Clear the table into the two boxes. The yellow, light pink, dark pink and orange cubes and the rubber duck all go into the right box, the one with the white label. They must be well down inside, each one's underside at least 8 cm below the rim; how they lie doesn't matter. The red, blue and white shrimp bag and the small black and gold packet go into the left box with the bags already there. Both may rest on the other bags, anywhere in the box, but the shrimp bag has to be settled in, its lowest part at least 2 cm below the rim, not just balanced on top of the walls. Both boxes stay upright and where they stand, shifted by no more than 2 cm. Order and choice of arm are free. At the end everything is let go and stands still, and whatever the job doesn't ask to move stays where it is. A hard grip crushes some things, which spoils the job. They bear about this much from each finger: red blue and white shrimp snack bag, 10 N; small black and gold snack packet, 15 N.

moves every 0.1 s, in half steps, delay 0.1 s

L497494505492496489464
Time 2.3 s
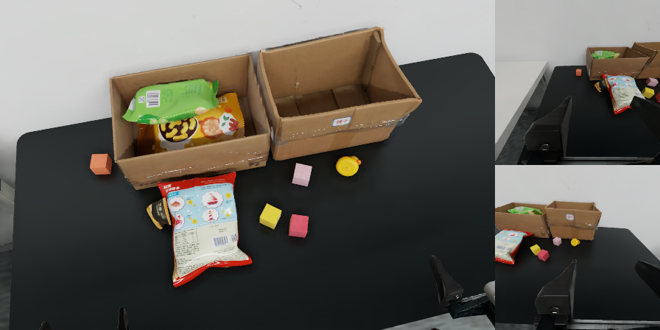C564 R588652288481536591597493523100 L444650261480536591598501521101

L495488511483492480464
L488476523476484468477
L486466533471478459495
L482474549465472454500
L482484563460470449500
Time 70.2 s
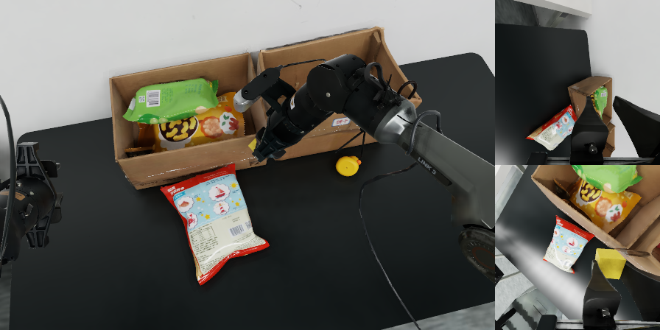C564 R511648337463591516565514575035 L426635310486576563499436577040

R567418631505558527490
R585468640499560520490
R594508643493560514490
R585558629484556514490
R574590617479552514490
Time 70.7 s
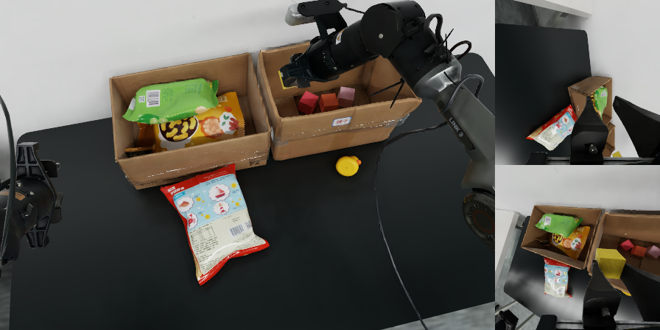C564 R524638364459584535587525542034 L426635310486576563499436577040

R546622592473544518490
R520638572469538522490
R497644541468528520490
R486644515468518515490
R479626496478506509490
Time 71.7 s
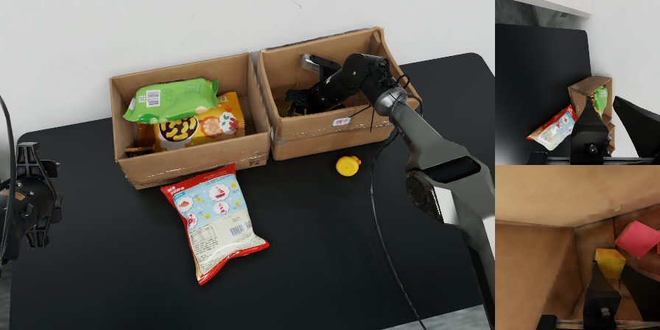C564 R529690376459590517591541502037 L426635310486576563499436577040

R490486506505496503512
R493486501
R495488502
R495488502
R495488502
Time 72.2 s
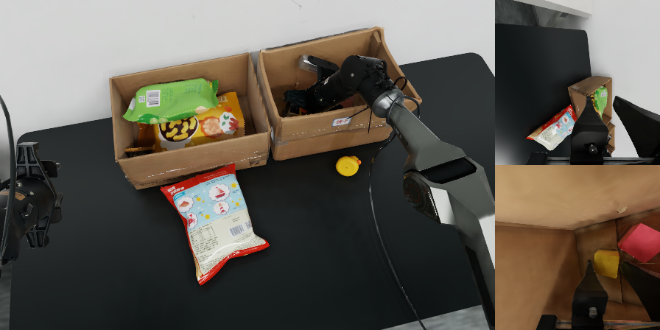C564 R528690377458589518591542503051 L426635310486576563499436577040

R496492500
R496494498
R498496499
hold
hold
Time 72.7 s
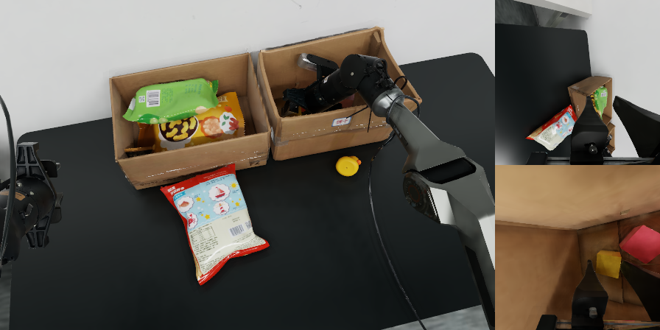C564 R528689377457589519590542505051 L426635310486576563499436577040

hold
hold
R509468500502502501500
R516434499503504499500
R526386511515502496500
R532356520527500495500
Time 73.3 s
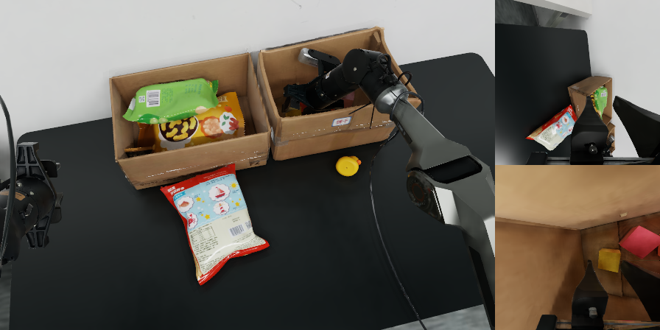C564 R528683377457588520590543506051 L426635310486576563499436577040

R541346503537480485500
R546348480542462474500
R545374455543442463500
R539396435542430456500
R535430426537422452500
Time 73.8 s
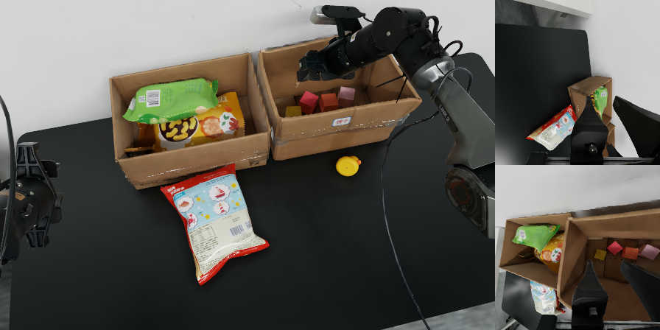C564 R534650375460585534589527536051 L426635310486576563499436577040

R529454423534420450500
R525480427528418447530
R527496431527418446530
R529508436525418445517
R531514442524416447500
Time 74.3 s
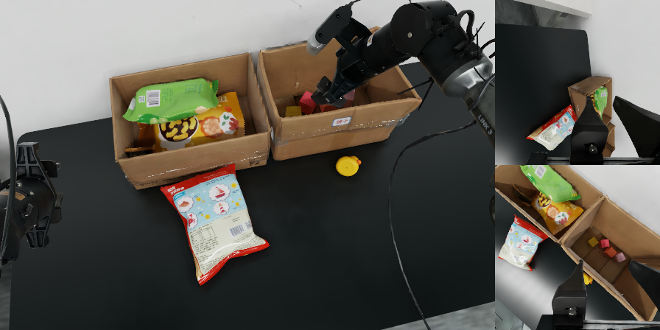C564 R539640360469589533556489582079 L426635310486576563499436577040

R529516445521416448500
R528518447519416447500
R530524448517414448500
R532528449512414448500
R535532448510414449500
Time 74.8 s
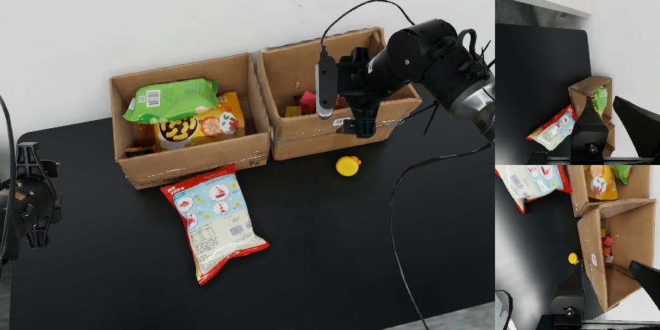C564 R544642349481594529484468593080 L426635310486576563499436577040

R536534446508414448500
R539548448504412446500
R541560453502412447500
R543590477502414445500
R544614497505418445500
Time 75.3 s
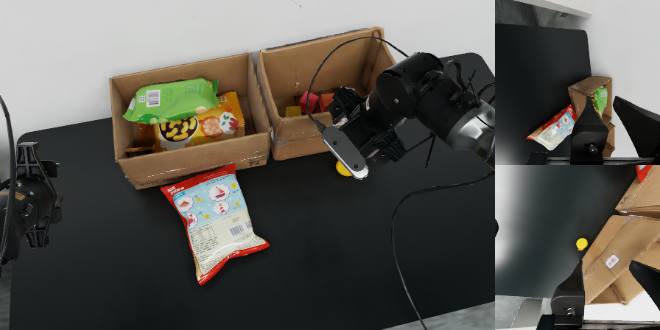C564 R551651338498597524424483563080 L426635310486576563499436577040

R536624527511436456500
R526630546512452466500
R518614545509472482500
R513596533506486492500
R510560516502494496500
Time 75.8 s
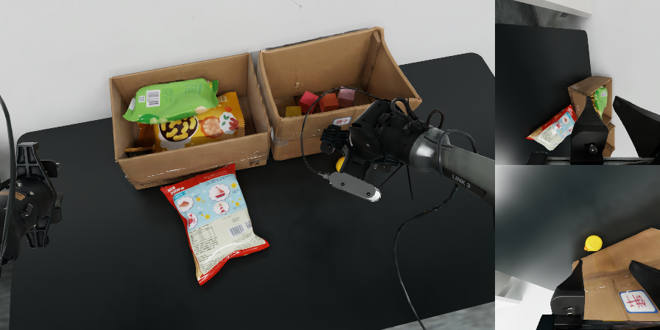C564 R554673344508595531406497534080 L426635310486576563499436577040

R512534508
R512518504
R513516502
R513516502
R513516502
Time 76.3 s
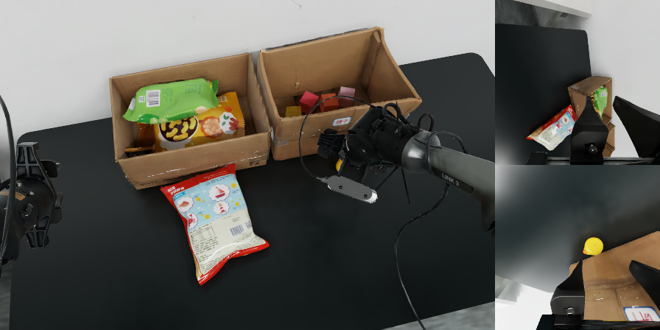C564 R554676345508595532406497533080 L426635310486576563499436577040

R512512499
R508508497
R504504500
hold
hold
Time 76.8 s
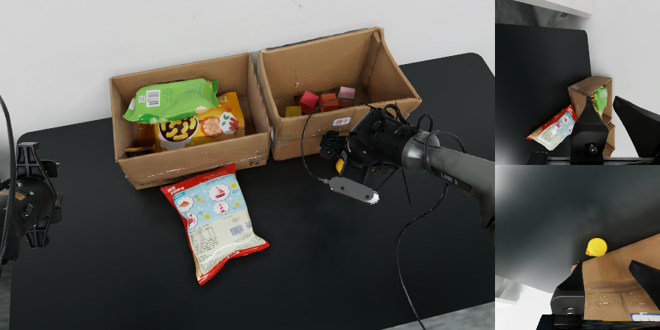C564 R556677345509595531406498534080 L426635310486576563499436577040

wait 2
R501528507
R504556515
R505574518501498498500
R506580519
R504564515
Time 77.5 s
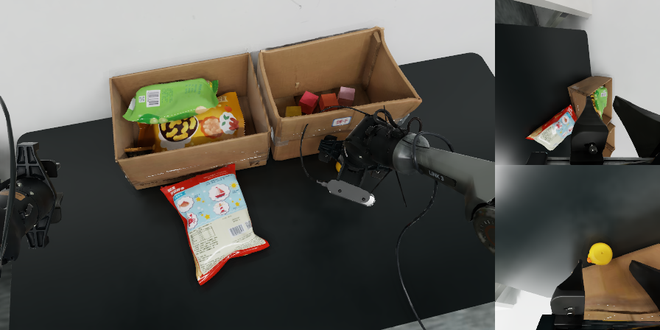C564 R556688347510595531406499533080 L426635310486576563499436577040

R503550513
R501526507502500501460
R500510504502500501460
R499502502502500501465
R500500500500500500484
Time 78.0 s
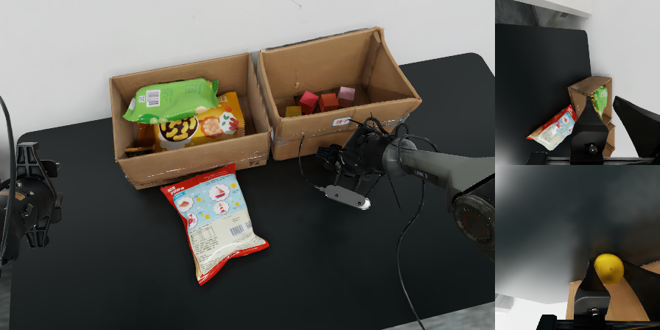C564 R557694349509594532406498533043 L426635310486576563499436577040

R500500500500500500494
R500500500500500500494
R500500500500500500494
R500500500500500500504
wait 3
R501468494498498499500
R502434487497498496500
R501390467495498493500
R501360449492502489500
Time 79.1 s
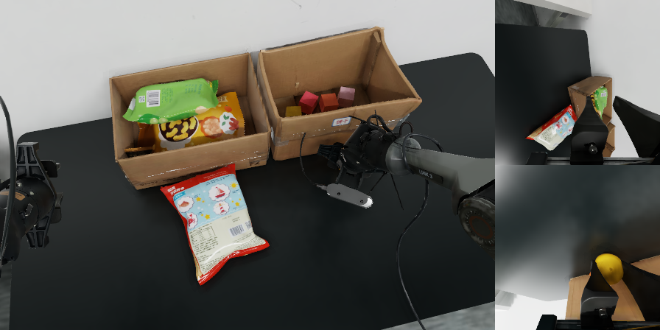C564 R558689348510594531405500532038 L426635310486576563499436577040

R493338456496520498500
R483330467503534508500
R478330489514556527500
R476336504522570537500
R471360531528578547500
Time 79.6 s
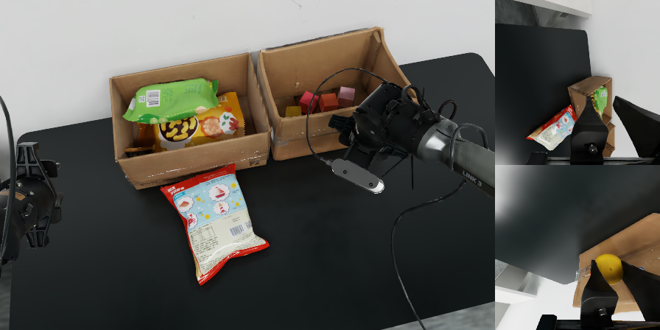C564 R556655344513594533417492556038 L426635310486576563499436577040

R470380552531578551500
R470410570529580554500
R473432581528580556500
R478462585521582557500
R478482585516580557500
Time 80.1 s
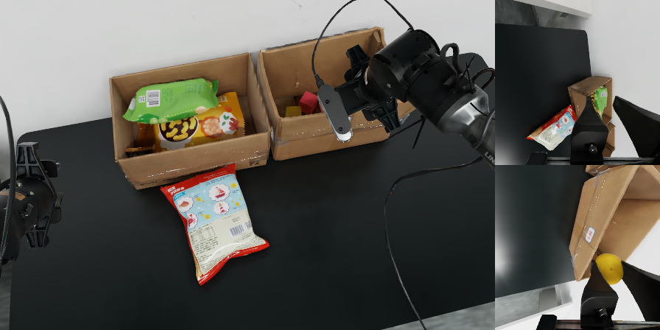C564 R552638358504588547467456584038 L426635310486576563499436577040

R476498584513580560500
R476506580510578561500
R475520573506580563500
R476528566504578564500
R476536562499578564500
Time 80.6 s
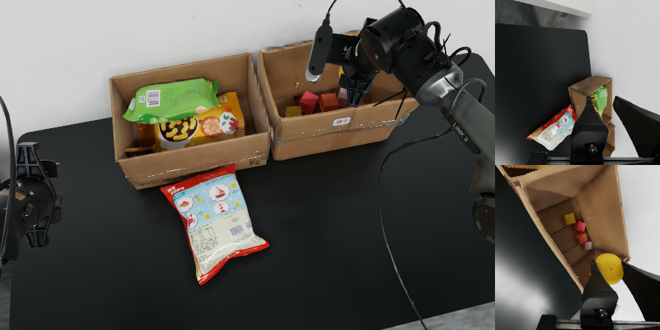C564 R549644373500586551534452581038 L426635310486576563499436577040

R476542562497578565500
R478562563491580563500
R478578563489580562500
R485608539484556537500
R490630515478530513500
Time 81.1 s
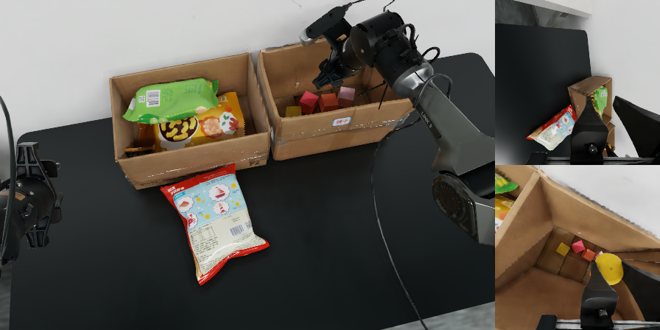C564 R546661384496588547585478548038 L426635310486576563499436577040

R494622486476502490500
R497606465475486479500
R495572475483484485500
R492548494495488493500
R487522503501494498526
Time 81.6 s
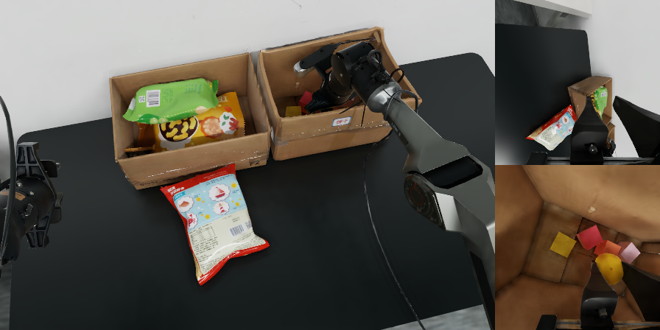C564 R548685380503595532583479552038 L426635310486576563499436577040

R487500505504496500526
R487492505504496500516
R487488505
R487488503
R486488502
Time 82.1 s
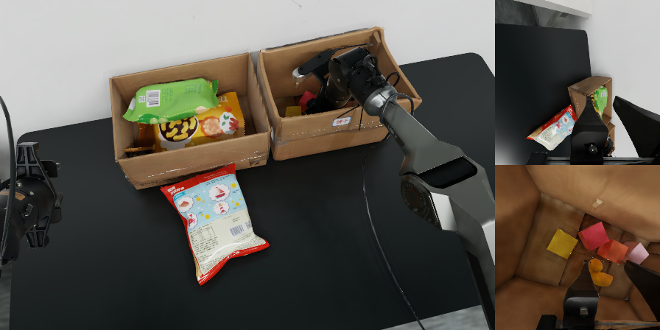C564 R548686380504595532582479553063 L426635310486576563499436577040

R487488503
R492488503
R496490504
R500492504
R501494503
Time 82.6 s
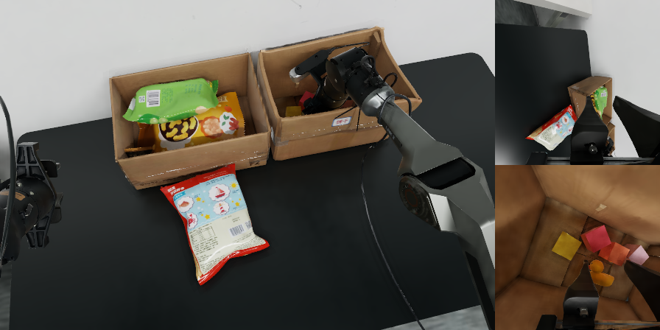C564 R546686381503594534582478554063 L426635310486576563499436577040

hold
hold
hold
R500468496500504504500 L491522513505504513540
R499436493503508508500 L482542527506508528540
R503400513512528526500 L481570542512524544540
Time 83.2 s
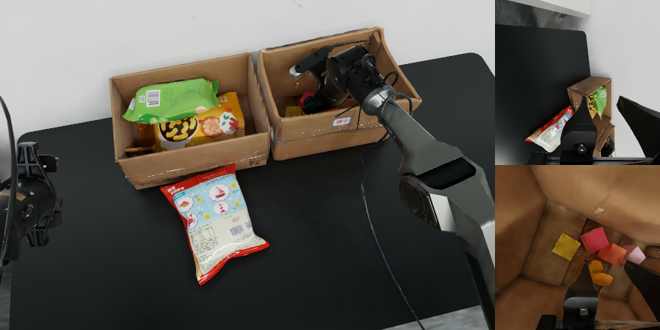C564 R546681381502594535582478553063 L425637311482574565503434575072

R503380530520546546500 L490588551514540554527
R519374507517552551500 L515592550514558549514
R538370481513550546500 L538588545514570543505
R550380444511532532500 L565584532512580521500
R552386421512518521500 L584586519511586501500
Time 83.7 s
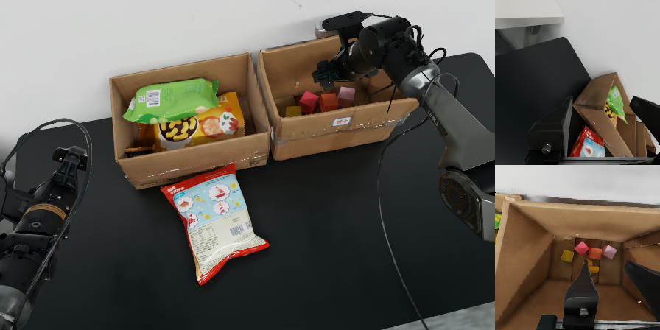C564 R549658381491588546596495528063 L425653319483562577544435562099

R557410399513504511500 L603592491504586473500
R560426387514496503500 L613594471499584453500
R563454377516486495500 L614584445492572431500
R565474374517482488500 L612574426484564420500
R560486380520480487500 L611560434481552421500
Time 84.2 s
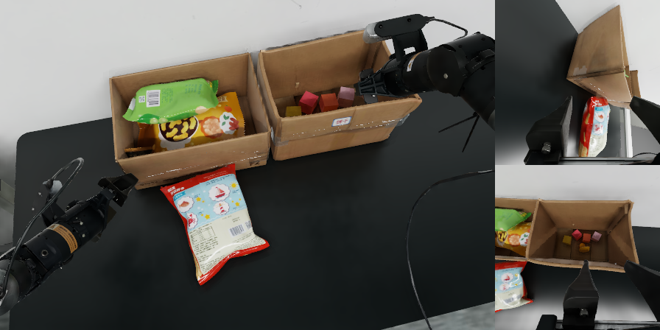C564 R562639355488583555595494530063 L446672315547554570548418531099

R557488390522480487500 L613554449483544427500
R547492414521484488500 L597548475488526452500
R541494431519486489500 L583542494494514472500
R525498463512492493500 L550526503498506490500
R514502485506496496500 L524512505
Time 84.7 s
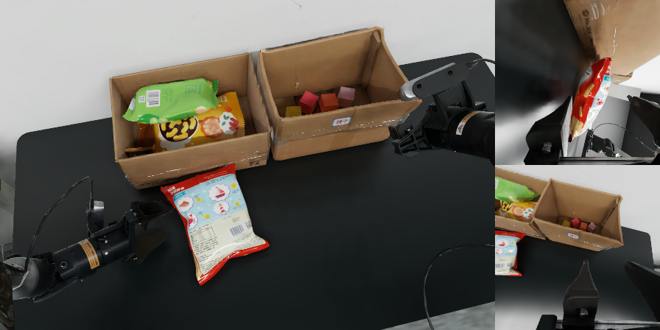C564 R570636337486577563590483540063 L462682310574540555526409531099

R507504499 L507504504
R506504501 L506502501
R504506500 L506502501
R504506500 L507502499
R504506500 L504502500
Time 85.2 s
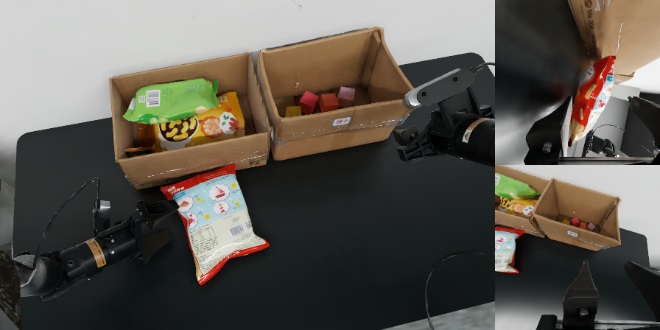C564 R571636336487575564589481541063 L464683310574539555526408531099

R502502501
hold
hold
hold
L518504504
L538510510
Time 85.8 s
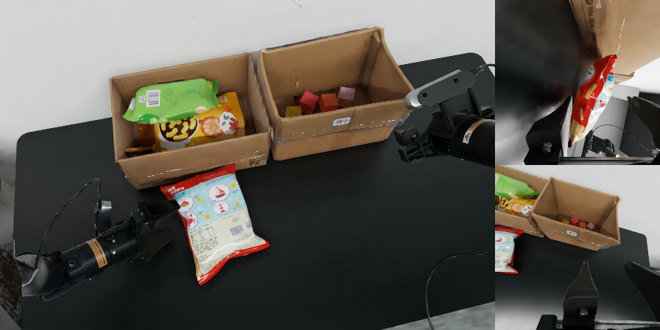C564 R572636336487575564590481540063 L464683310574539555525408531099

L547514512
L547516512
L540514509
L535514506
L529510505
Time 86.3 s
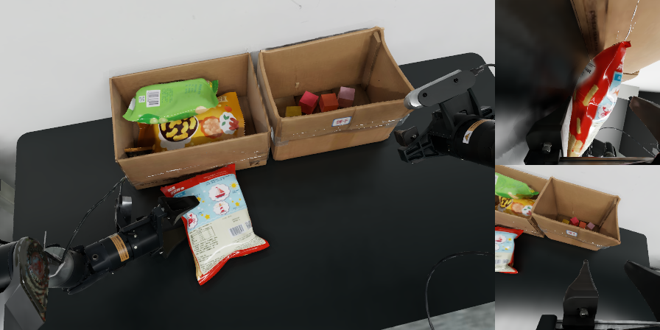C564 R572636336487575564590481540063 L473684313575537555525408529099

L523508503
L516494499
L510480498
L505470498
L505462498
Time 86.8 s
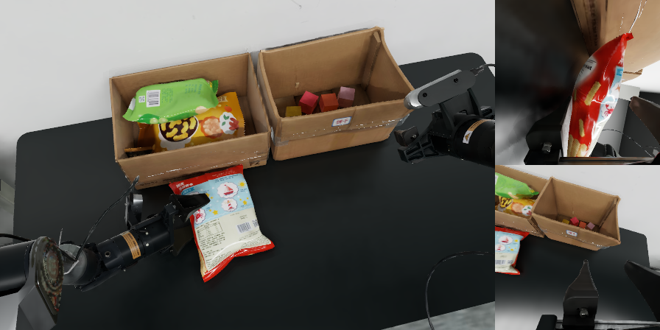C564 R572636336487575564590481540063 L478682315574538555525408530099

L504484497
L503508495
L504530496
L504542496
L517532502
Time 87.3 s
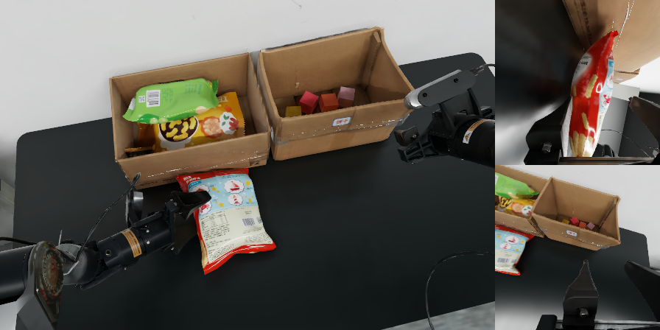C564 R572636336487575564590481540063 L479683314574539555525408531099

L530514511
L543502517
L547498519503500499500
L541500516
L535500515
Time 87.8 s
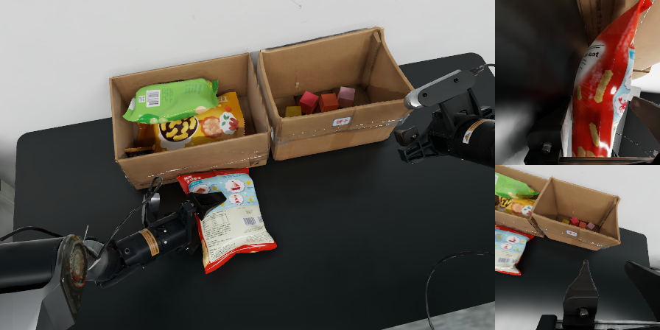C564 R572636336487575564590481540063 L487685316575538554525408531099

L520500510
L508502506
L500504504
L498504504
L496502503499498502470
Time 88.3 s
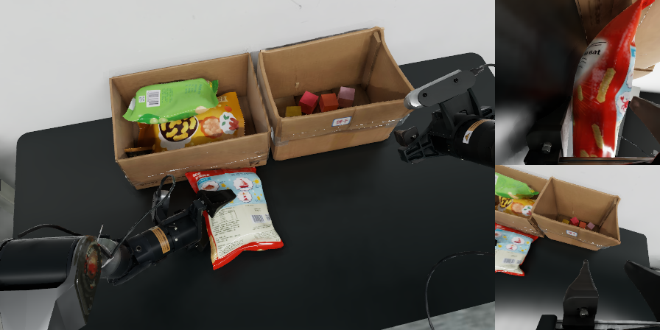C564 R572636336487575564590481540063 L490685317575537555524408530099

L496502503499500502470
L499502502499500502482
hold
hold
hold
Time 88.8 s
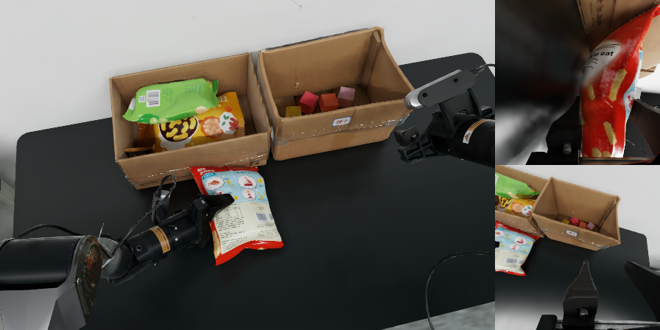C564 R572636336487575564590481540063 L490686318574539555525408531073

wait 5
L498478495
L496456489
L494428481
L495408475
L495410473
L495420473
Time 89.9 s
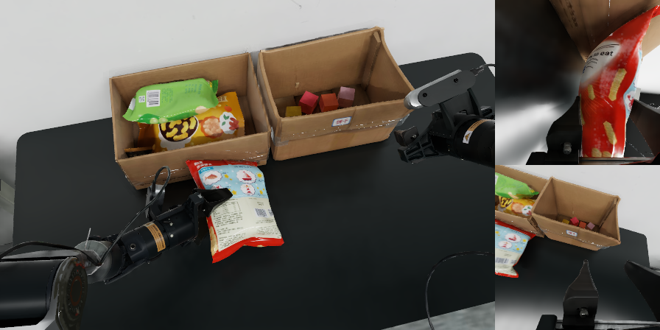C564 R572636336487575564590481540063 L489675316574539555525408531073

L496450480
L498476486
L498492490
L497496492
L499496493
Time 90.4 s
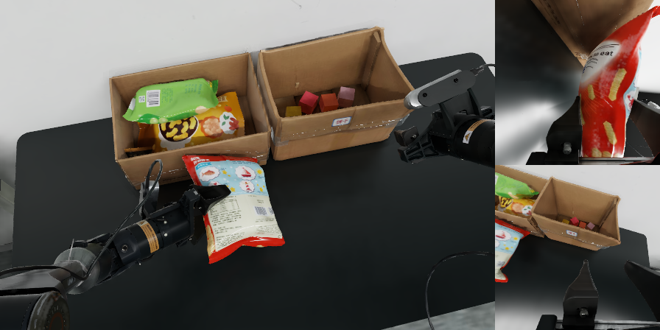C564 R572636336487575564590481540063 L489667314574539555525408531073

L499496493
L500496496
L499496497
L501496498
L503496499
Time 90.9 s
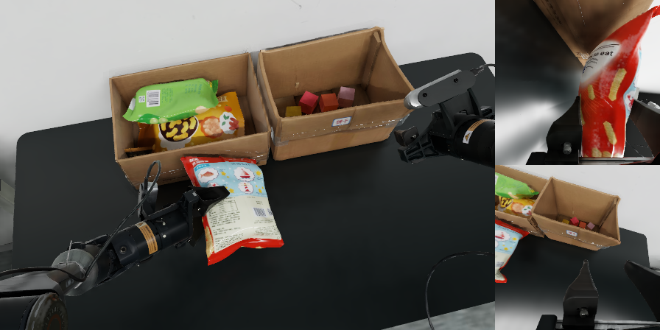C564 R572636336487575564590481540063 L488667313574539555525409532073

L503496499
hold
hold
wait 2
L504470488513500502500
L507440477525502503500
